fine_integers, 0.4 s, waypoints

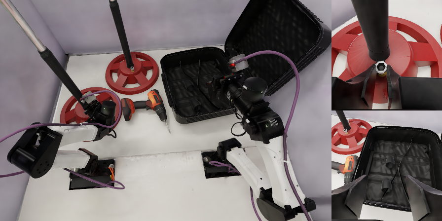R 212 -244 331, 94 27 -20, 28 -96 0, 67. L 277 318 89, 73 66 -21, 67 -74 -2, 18. Camera -200 -33 870, 49 -2 -87, -7 -100 -2
21165,-24361,33131,-22859,-3272,-18584,6698,27684,31790,8883,-20023,-7475,-16068,1755

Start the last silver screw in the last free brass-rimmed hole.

21995,-22030,31340,-23072,-4955,-17672,7554,27564,31809,9079,-19972,-7426,-16085,3262
